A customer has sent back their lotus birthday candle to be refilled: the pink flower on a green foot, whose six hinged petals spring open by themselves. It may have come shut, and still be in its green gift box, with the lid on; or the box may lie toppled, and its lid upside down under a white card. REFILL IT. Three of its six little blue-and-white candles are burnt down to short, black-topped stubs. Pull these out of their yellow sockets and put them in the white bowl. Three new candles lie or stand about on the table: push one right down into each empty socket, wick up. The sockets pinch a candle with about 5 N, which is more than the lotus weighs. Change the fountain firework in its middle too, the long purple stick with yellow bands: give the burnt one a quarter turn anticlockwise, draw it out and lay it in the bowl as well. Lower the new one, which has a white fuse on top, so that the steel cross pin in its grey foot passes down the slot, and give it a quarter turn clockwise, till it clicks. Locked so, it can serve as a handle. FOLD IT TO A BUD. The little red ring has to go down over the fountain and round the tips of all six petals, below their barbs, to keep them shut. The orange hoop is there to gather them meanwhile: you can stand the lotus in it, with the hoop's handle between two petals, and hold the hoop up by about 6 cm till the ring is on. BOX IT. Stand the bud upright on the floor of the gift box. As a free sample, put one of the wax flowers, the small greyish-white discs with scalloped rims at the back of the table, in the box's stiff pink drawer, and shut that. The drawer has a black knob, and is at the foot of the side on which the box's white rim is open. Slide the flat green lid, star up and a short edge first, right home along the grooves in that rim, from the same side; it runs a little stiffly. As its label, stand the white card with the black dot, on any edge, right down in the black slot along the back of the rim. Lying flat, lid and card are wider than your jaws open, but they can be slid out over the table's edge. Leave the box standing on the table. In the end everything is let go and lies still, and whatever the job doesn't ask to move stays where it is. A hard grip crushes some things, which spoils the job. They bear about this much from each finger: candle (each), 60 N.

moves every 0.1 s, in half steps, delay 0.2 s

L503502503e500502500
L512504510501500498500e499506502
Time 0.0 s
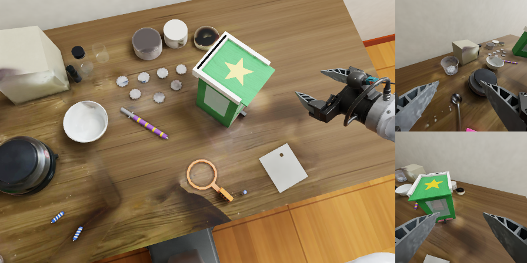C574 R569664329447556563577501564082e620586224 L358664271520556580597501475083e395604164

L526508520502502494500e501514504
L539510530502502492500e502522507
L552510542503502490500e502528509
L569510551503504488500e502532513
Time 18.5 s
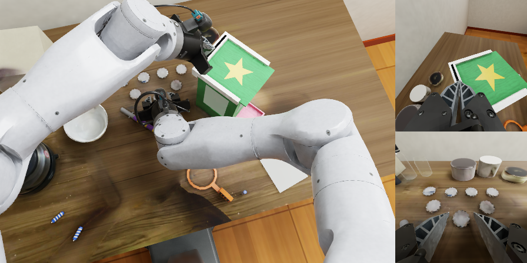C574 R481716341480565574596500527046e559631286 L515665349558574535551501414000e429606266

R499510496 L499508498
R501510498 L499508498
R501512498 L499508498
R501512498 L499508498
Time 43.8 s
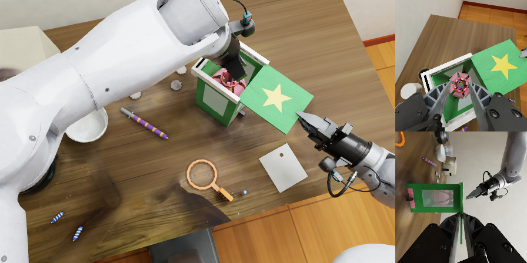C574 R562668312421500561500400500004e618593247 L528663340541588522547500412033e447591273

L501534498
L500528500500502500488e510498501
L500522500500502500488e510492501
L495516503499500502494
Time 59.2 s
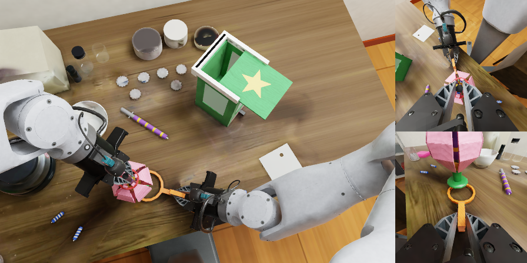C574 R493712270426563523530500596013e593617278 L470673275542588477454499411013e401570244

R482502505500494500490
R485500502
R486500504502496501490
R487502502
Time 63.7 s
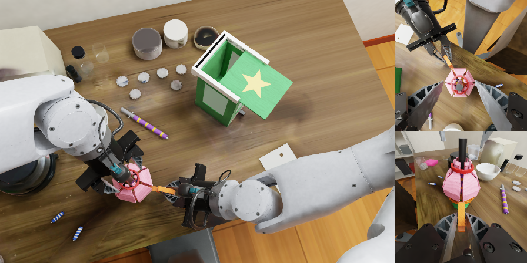C574 R487698271425563518523500597013e596610278 L469677275527593474432500427063e407569250

L500514500498500499500
L501526502496500499500
L502530501
L500526500496500499500
L501514498
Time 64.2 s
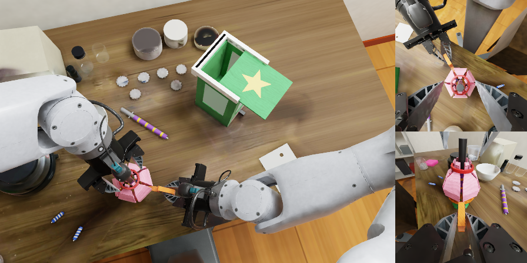C574 R487698271424563518523500597013e596610278 L469680276528592473432499426063e407571251

L501510498498500499494
L503512497500500500494
L502514499
L501512496
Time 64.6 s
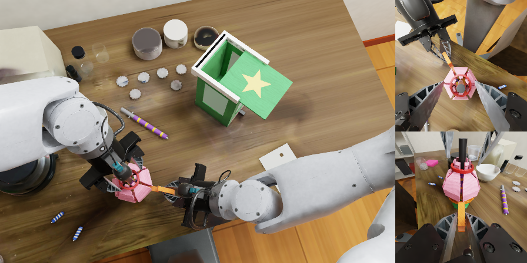C574 R487698271424563518523500597013e596610278 L469683276528592472433498426060e408573253

L501512498
L501514498
L501510498
L501504498498500499460
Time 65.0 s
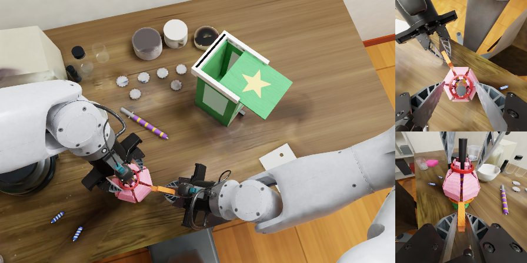C574 R487698271424563518523500597013e596610278 L469685276528592472433499426058e408575254

L501502498500500500460
L501502498500502500460
L501500498500502500460
L501500498500500500460
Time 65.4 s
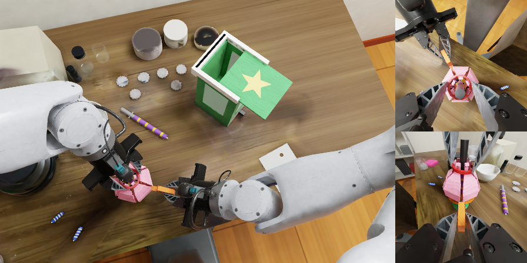C574 R487698271424563518523500597013e596610278 L469686276528592472433498426046e408575254

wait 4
L501494496
L501488496
L500480500
L499476502
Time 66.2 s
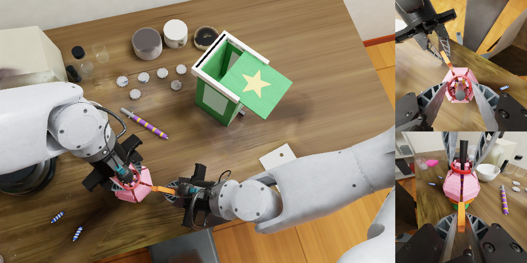C574 R487698271424563518523500597013e596610278 L469685276528592472432498426046e408575254

L501474502
L501474502
L501484502
L499494502
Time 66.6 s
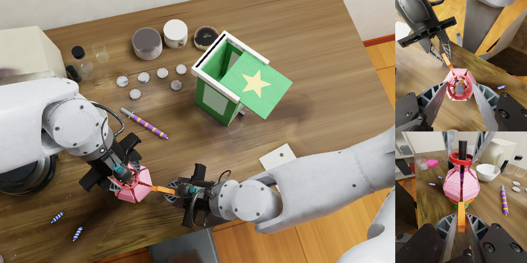C574 R487698271424563518523500597013e596610278 L469681275528592472433498426046e408572252

hold
hold
L494468500
L490440499
L490430505502498501490
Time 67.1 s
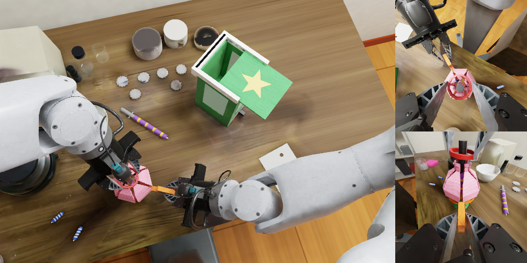C574 R487698271424563518523500597013e596610278 L469679275528592472433498426046e407571251

L465466505502494501490
L441502504502490499490
L428518496500488500490e457520454
L452510499500492500490
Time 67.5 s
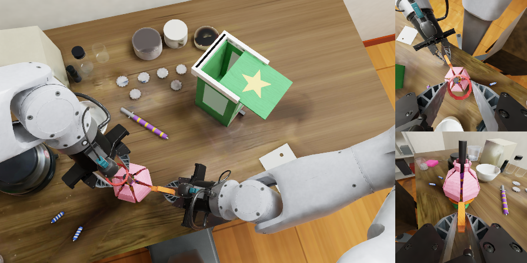C574 R487698271424563518523500597013e596610279 L463670276529592473434498425046e403566245

R500510500500498500490 L455514497501492498490
R500518500 L440520499502490501490
R500520500 L430522499502488501490
R499512498 L454514501500492500490
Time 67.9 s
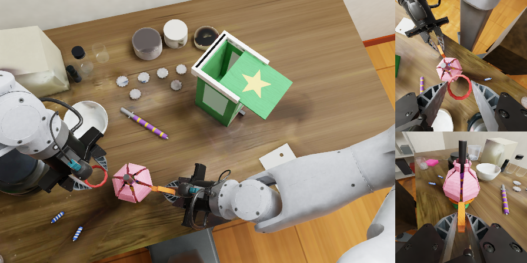C574 R487699271424563517522499598013e595611279 L452673275530592476439499421046e397569238

R501514498 L460526501500492500490
R500518500 L454542499500492500490
R502522501 L445552495500490500490
R500516500 L464534496500494500490
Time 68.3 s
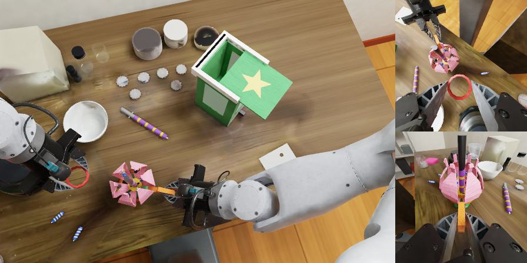C574 R487702271424563517522500598013e594612279 L441678276531593478444500417046e394572233

R500516500 L478542496
R500518500 L481560501500498500490
R500520500 L479572494498496501490e499546512
R500514500 L487548494e496534505
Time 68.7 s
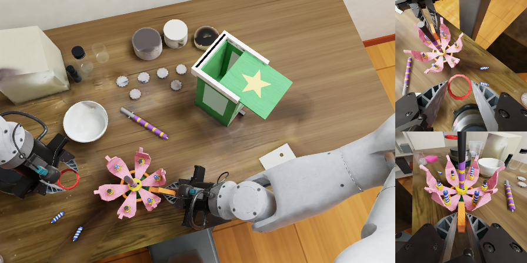C574 R487706271424563517522500598013e592614280 L434687276532593480447500415046e392576233

R500514500 L497548497
R500518500 L495564503
R502522501 L495570496
R502516501 L497550495
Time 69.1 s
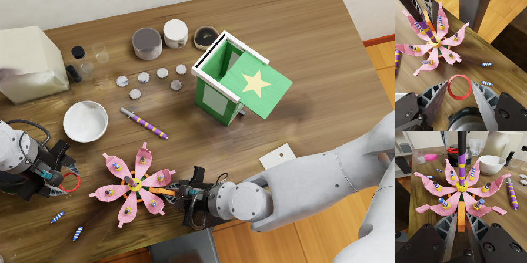C574 R487709271424563517522500598013e591616280 L432698275532593481448500414046e392583235

R500512500 L497542495500498500490
R500510500 L498540499
R500510500 L499536498
R502508501 L498530499
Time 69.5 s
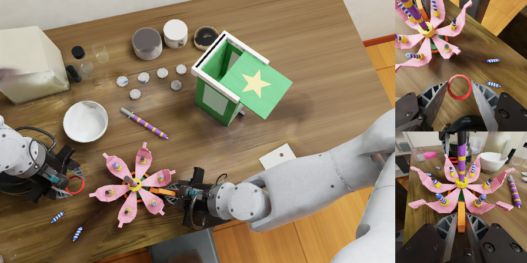C574 R487712271424563517522500598013e590618280 L431709275532593481449500414046e394589239

R502506501 L500524500
R502506501 L500518500
R501504498 L502514501
R502504499 L502512501
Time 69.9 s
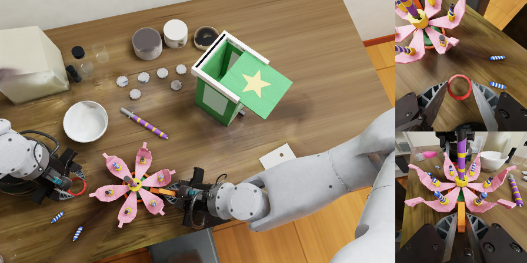C574 R487713271424563517522500598013e589618280 L430714275532593481449500414046e395593241

R502504499 L502512501
R502504499 L502512501
R502504499 L502512501
R504504501 L502512501
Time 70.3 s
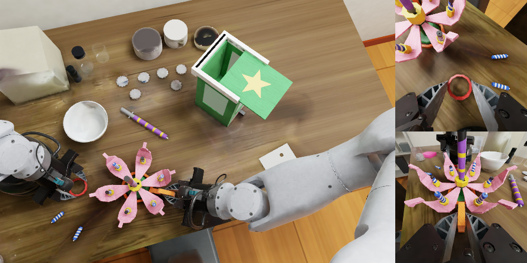C574 R487713271424562517522500598013e589619280 L430716275532593481449500414046e396594242

R504504501 L502506501
R504504501
R504504501
R504504501
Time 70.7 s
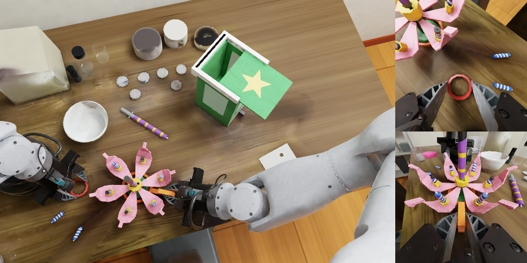C574 R487713271424562517522500598013e589619280 L431718275532593481449500414046e396595242

R502502501
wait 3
L499502502500500500517
L499502502500500500517
L500500500500500500513
hold
hold
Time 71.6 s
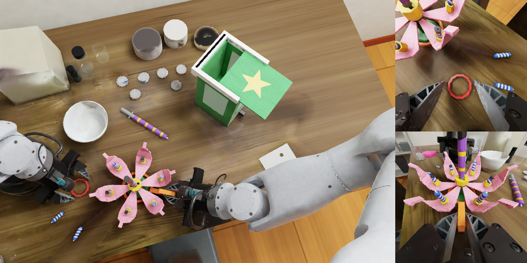C574 R487713271424563517522500598013e589619280 L431718275532593481449500414061e396595243

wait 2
L500464500
L500430500
L517408505505498505484
L536402504507498510484
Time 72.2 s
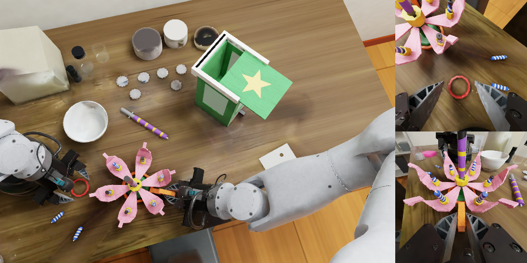C574 R487713271424563517522500598013e589619280 L431714274532593480449499414061e395592241

L553398503507500510481
L555398505507500510488
L563404506511500513493e498458485
L569410505512500516500e507464496
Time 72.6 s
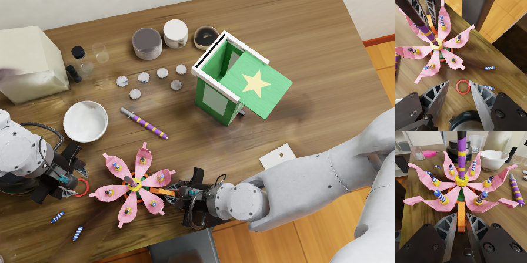C574 R487713271424563517522500598013e589619280 L438694275525596484450499413038e393580236

L582418503512502516500
L586426504512502518500
L570456501510502515500
L548484501507502510500
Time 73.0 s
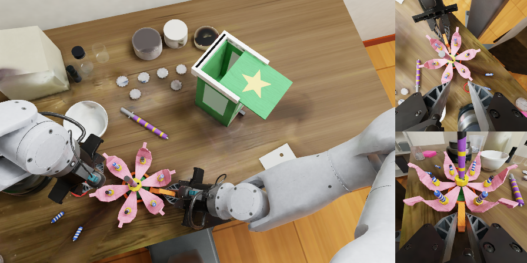C574 R487713271424563517522500598013e589619280 L453677276513599492452499412034e395572237

L534496497504502507500
L530500498502502507500
L523500498501500504500
L519500499501500504500
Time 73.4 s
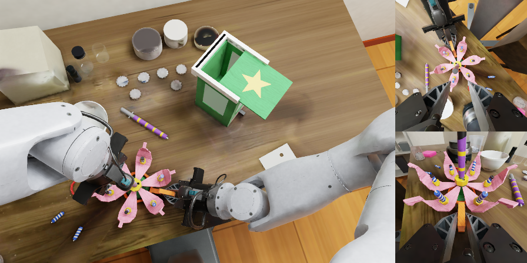C574 R487713271424563517522500598013e589619280 L462673276505600497452500412034e402569244

L515500500
L513500499501500502500
L513500499
L513500498501500502500
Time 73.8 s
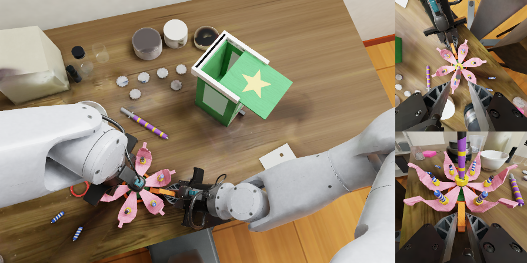C574 R487713271424563517522500598013e589619280 L466673276502600498452500412034e405568248

L513500498
L509500498
hold
hold
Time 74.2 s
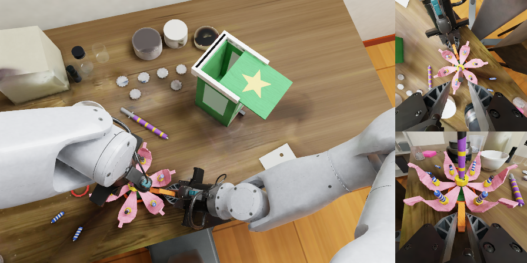C574 R487713271424563517522500598013e589619280 L468672276501600500452500412034e407568250

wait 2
L501524498499500502495
L501540498501500502495
L497544495
L497530495
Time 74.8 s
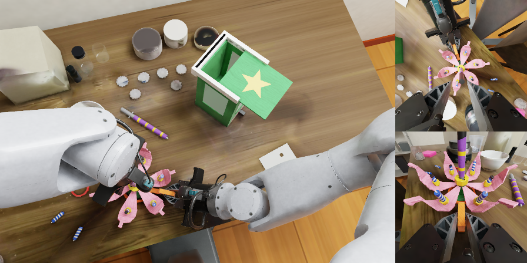C574 R487713271424563517522500598013e589619280 L469675277500600500452500412031e408569251

L497524497498500501492
L498522499500500500492
L498520499
L499518498
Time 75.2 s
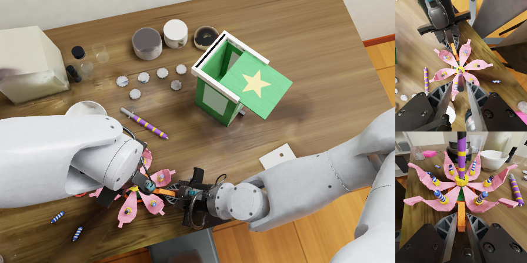C574 R487713271424563517522500598013e589619280 L468681276500600500452500412024e409573254

L498516499
L498514499
L498512499
L498512499
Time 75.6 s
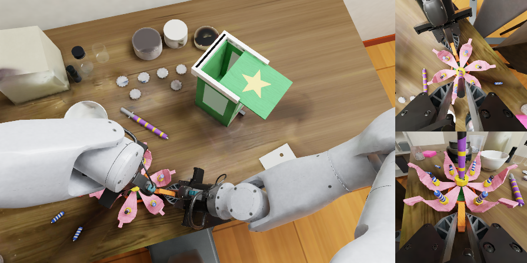C574 R487713271424563517522500598013e589619280 L469684276500600500452500412022e409575254

L496510499
L496506499499500502478
L498504499499500502478
L498502499500500500488
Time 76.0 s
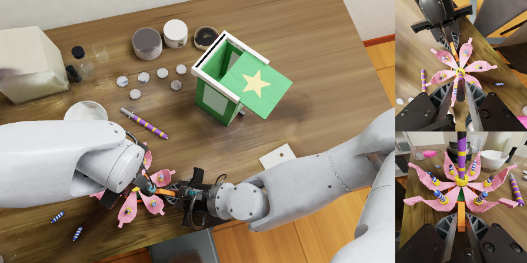C574 R487713271424563517522500598013e589619280 L469686276500600500452500412017e409576255

L498502501500498500488
L498502501500498500488
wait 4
L498502501500468500490
L498502501500434500490
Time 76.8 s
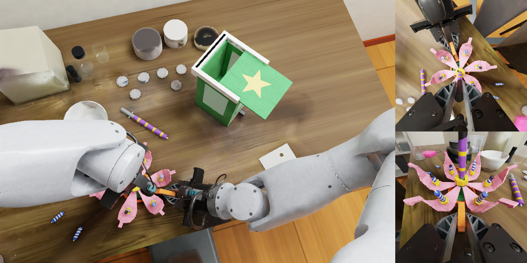C574 R487713271424563517522500598013e589619280 L469686276500600500452500412013e409577255

L500502500500424500490
L502502499501426498490
L502502499501426498490
L496502499499424502490
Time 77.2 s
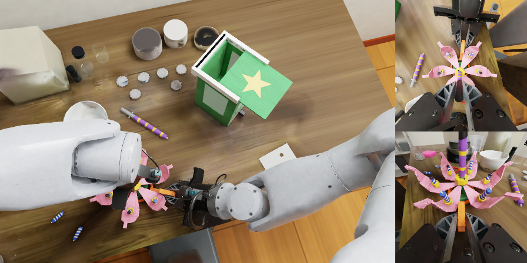C574 R487713271424563517522500598013e589619280 L468686276500600500496500400013e406584253

L492502500499416502490
L490502499499406504490
L490502497499400504490
L490502497497396503490e515464506
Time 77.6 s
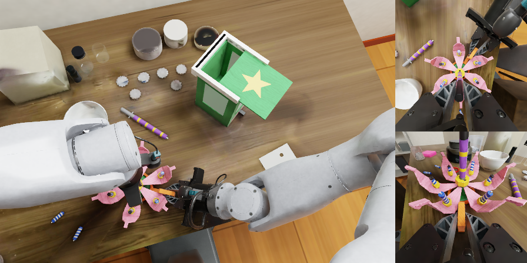C574 R487713271424563517522500598013e589619280 L469686276501600500540500408013e406581253

L489502495497394503490e517460507
L486502492496400505490e510476503
L488502490496446505490
L494502492498490501490
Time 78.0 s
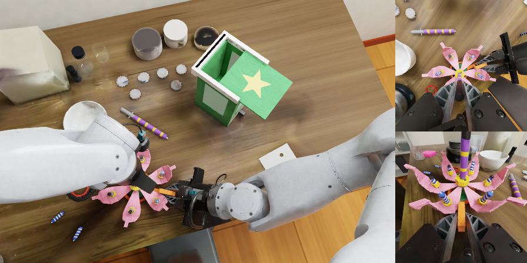C574 R487713271424563517522500598013e589619280 L469686277502600501588499453013e407579254

L497502495
L495502495
L497502495
L497502495
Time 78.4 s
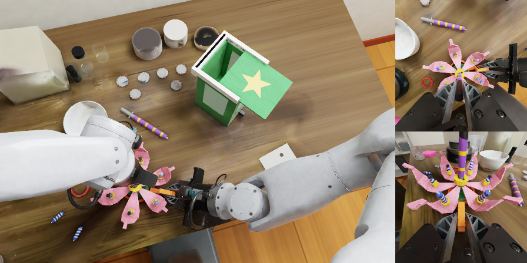C574 R487713271424563517522500598013e589619280 L469686277501600500594500465013e407578254

L497502495
L497502495
L497502495
L497502495
L497490495
L497478495
L500444500
L501416502
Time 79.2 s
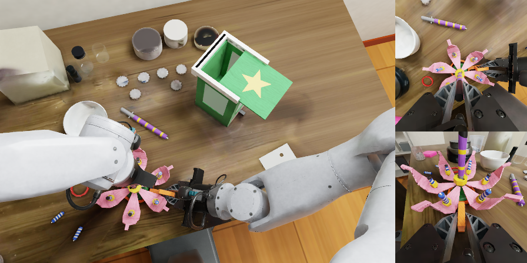C574 R487713270424563517521500598013e589619280 L468685276500600500594500465013e407577253

R503502503 L503442505
R501500502 L502480509
L501496502
hold
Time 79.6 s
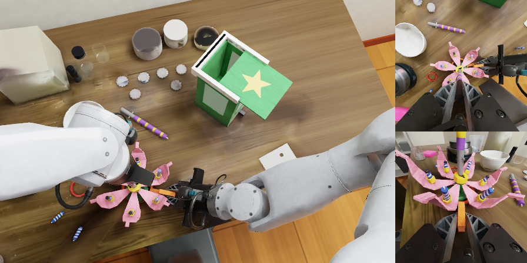C574 R487713271424563517522500598013e589619280 L468674276500600499594499465013e406570250

hold
hold
hold
hold
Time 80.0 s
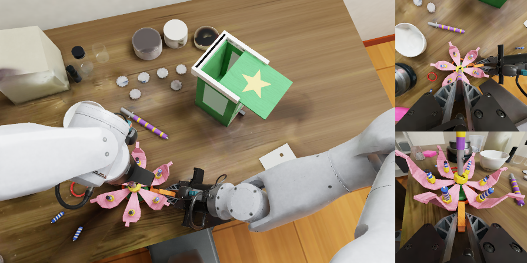C574 R487713271424563517522500598013e589619280 L468674276500600499594499465013e406570250

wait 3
R500500500500492500490 L500488500
R500500500500486500490 L500480500
R499500502500488500490 L499478502
R500500500500494500490 L499486502
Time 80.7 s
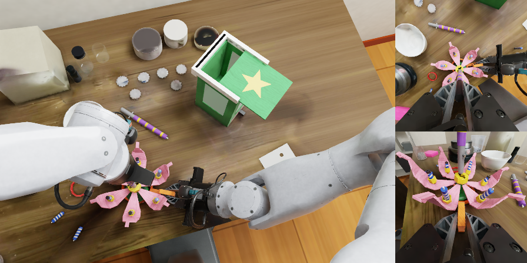C574 R487713271424563514518500598013e589618280 L468672276500600499594499465013e406569249

R501500498500494500490 L499490502
R501500496500492500490 L500490500
R501500498500492500490 L500488500
R501500498500492500490 L499488502
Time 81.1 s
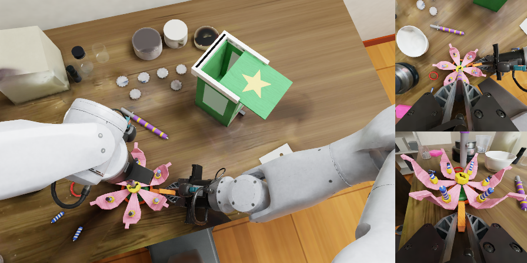C574 R487713271423563510512500599013e589617281 L468669276500600499594499465013e406567248

R501500498500492500490 L499490502
R501500498500494500490 L499490502
L500492500
L500496500
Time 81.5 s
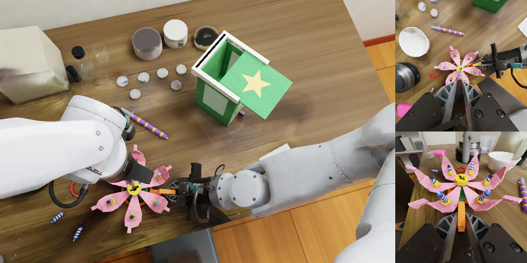C574 R487713271422563506507500600013e589616282 L468667276500600499594499465013e405566247

R499502496
R499502496
R499500496
R499500496
R499500496
R499500496
R499500496
R499500496
R499500496
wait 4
R500500500500498500514 L476496518507502491490
R500500500500498500512 L453494534514504481490
R501500502500500500509 L455496527511500482490
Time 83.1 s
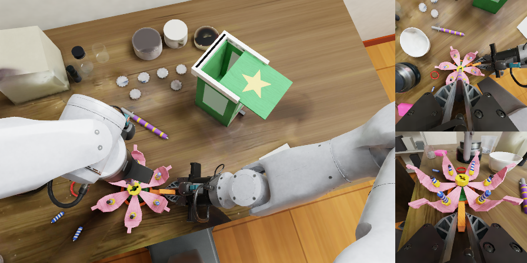C574 R487713271422563505506500600014e589615282 L468666277501600501593499464013e404566245

R515486504 L455508525509500482490
R528470504 L451518534512504479490
R534466506 L447524533512500479490
R534464506 L447524531512500479490e471532440
